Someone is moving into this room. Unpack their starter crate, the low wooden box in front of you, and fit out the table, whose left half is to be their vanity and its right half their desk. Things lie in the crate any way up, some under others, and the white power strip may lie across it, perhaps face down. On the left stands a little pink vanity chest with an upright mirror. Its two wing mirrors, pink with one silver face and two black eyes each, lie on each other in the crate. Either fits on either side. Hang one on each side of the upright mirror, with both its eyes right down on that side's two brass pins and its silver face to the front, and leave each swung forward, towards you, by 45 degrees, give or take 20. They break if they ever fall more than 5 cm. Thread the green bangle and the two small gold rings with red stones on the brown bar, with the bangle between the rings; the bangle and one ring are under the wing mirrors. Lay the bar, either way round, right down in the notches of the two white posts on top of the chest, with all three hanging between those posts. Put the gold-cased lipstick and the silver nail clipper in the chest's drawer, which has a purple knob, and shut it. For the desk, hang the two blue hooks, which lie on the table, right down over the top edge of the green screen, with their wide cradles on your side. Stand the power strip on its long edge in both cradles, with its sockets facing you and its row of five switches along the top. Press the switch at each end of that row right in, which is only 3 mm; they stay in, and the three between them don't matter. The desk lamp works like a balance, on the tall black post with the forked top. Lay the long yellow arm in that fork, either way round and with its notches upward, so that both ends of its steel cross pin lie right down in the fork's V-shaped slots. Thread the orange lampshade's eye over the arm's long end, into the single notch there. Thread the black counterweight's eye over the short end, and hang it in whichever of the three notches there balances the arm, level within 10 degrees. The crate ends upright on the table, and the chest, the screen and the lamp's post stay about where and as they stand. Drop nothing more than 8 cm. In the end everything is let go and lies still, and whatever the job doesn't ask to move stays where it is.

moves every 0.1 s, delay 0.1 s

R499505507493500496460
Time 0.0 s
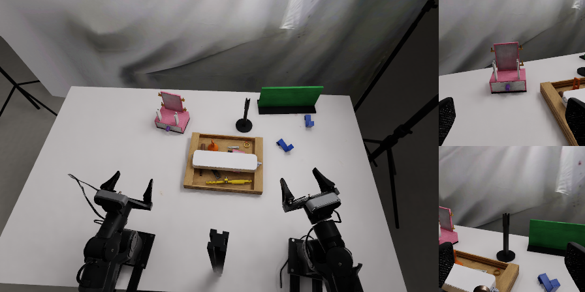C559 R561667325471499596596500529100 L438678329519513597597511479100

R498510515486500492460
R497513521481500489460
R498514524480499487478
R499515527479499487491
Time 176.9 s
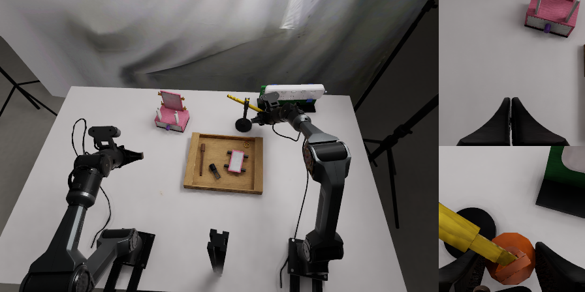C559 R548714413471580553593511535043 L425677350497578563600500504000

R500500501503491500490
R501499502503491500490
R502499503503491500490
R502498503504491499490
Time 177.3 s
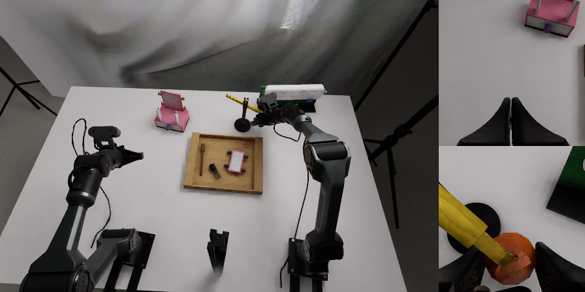C559 R546715412465579551588510546043 L425677350497578563600500504000

R503497504504491499490
R504497504504490499490
R504497504503489499490
R505496504503488499490
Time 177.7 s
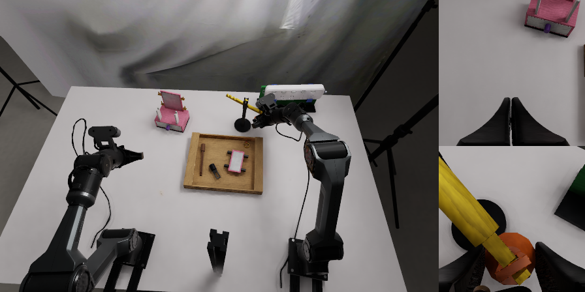C559 R545716412460578548582507557043 L425677350497578563600500504000

R505495504503488499490
R506495503504488499490
R506495503504488499490
R506495504503492500490
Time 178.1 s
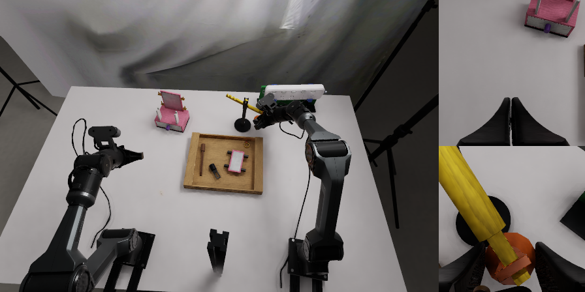C559 R545716412454578543573504569043 L425677350497578563600500504000

R506495505502496501490
R506495504
R506495504
R506494504
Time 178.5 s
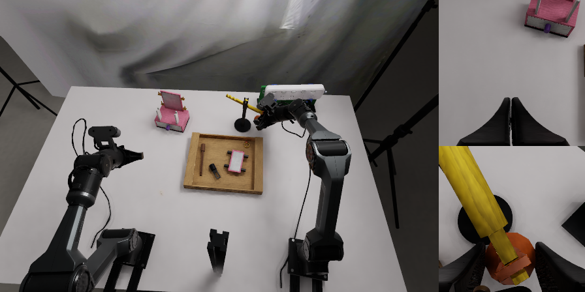C559 R545716412452577541568503573043 L425677350497578563600500504000

R506495505
R505495504
R505496503
R503498501
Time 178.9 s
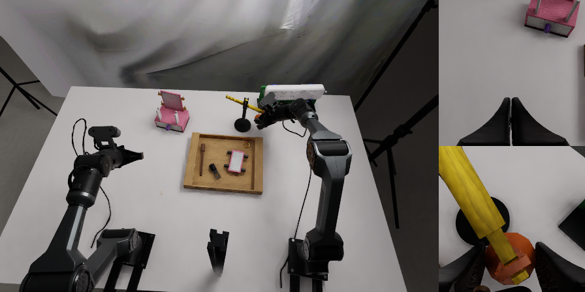C559 R546715413451577542568503573043 L425677350497578563600500504000

R502499501
hold
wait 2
R499498500500499501490
R497497500500497502490
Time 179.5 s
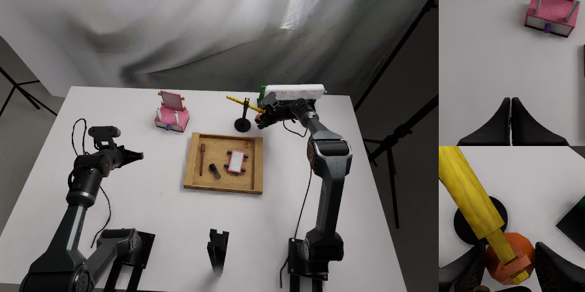C559 R547715413451576542569503573043 L425677350497578563600500504000

R496496499500496503490
R496497498499495504490
R496502498499496502490
R495505498499497500490
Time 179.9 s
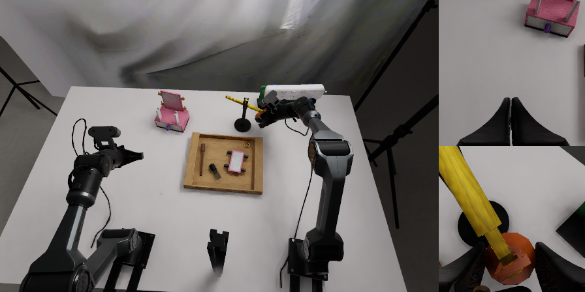C559 R546713414448575541566505575043 L425677350497578563600500504000

R495507498499498498490
R495507499499499497490
R495506498499499497490
R496505499
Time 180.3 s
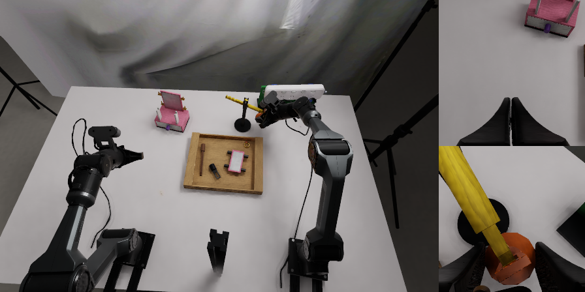C559 R547714414448575540565505576043 L425677350497578563600500504000

R494504498
R494504498
R494504498
R495503499
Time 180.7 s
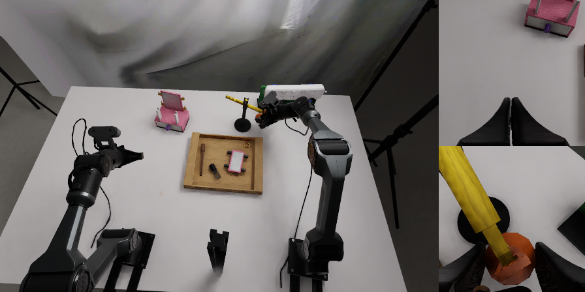C559 R546714413449576540565504576043 L425677350497578563600500504000

R498502500
hold
hold
hold
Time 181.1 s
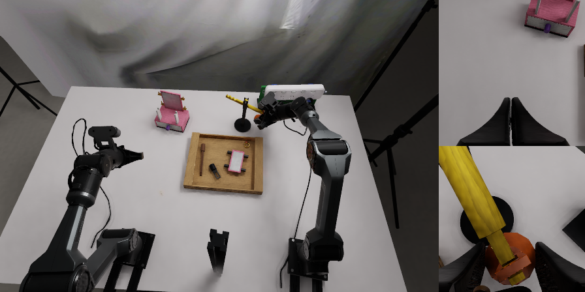C559 R545715413449577539564505576043 L425677350497578563600500504000

R500498499498502503490
R499497498497504507490
R498499498497503505490
R497501498497502502490
R499504497
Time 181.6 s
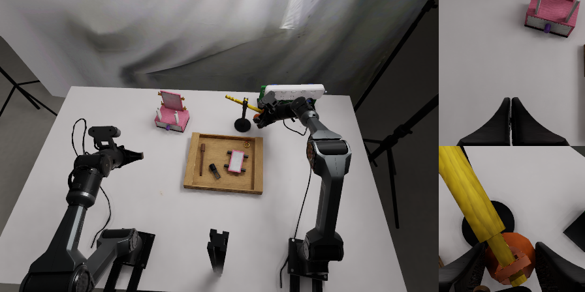C559 R545714413447575539566507575043 L425677350497578563600500504000

R500505498498501498490
R500503498
R499502498
hold
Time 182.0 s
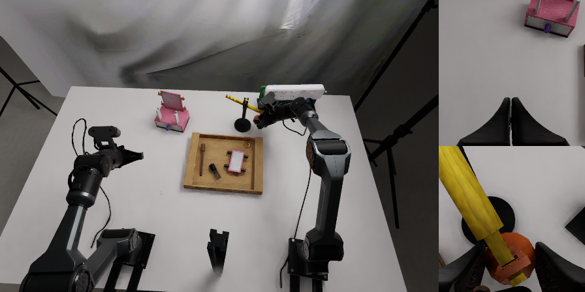C559 R545715413449577538567508574043 L425677350497578563600500504000

hold
hold
R500500500500499500520
R500500500500499500520
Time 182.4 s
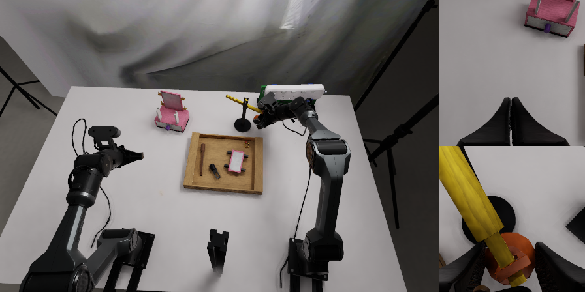C559 R545716413449577538567508574044 L425677350497578563600500504000

R500500500500499500516
R500502499
R500502499
R500502499
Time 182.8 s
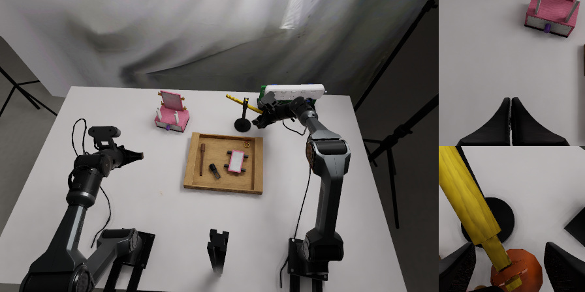C559 R545715413449577538567508574061 L425677350497578563600500504000

R500501499
R503497498
R506494497
R514480490
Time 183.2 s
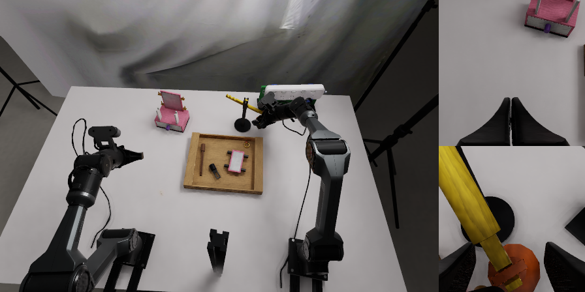C559 R545716413449577538567508574061 L425677350497578563600500504000

R523467483
R523468485
R518476490
R511486492
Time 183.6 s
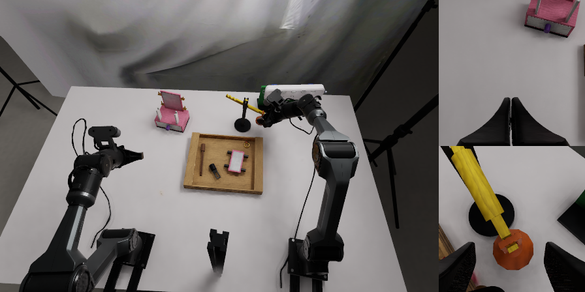C559 R550708409448577538567508574061 L425677350497578563600500504000

R508491492
R503489480496503496500
R498486468494507493500
R494484462492509492500
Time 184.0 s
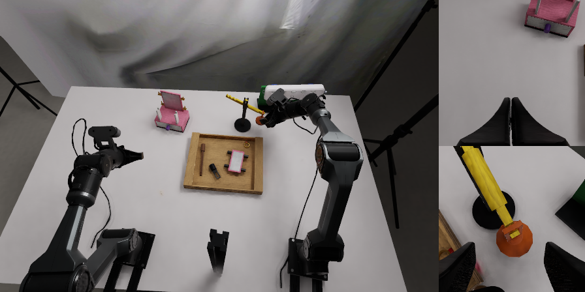C559 R552705405451579537568509573061 L425677350497578563600500504000

R484489463493508492500
R478494466494507494500
R475499467494507494500
R481499476496505496500
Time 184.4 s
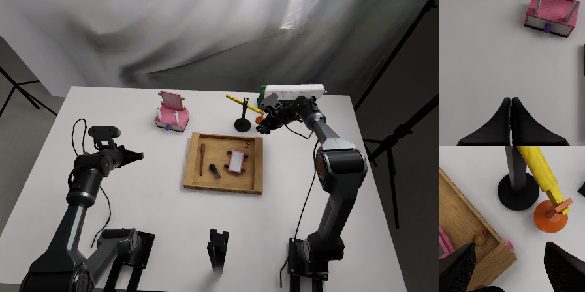C559 R545702393460586532574509567061 L425677350497578563600500504000

R480500477497505496471
R477501476498505496471
R474502472497506496484
R479501478498504497500
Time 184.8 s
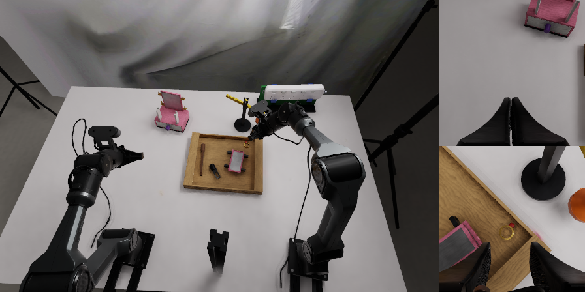C559 R537703384466590528577510563034 L425677350497578563600500504000

R479501478498504498500
R478502476499504498500
R474503472498505497500
R479502478499504498500
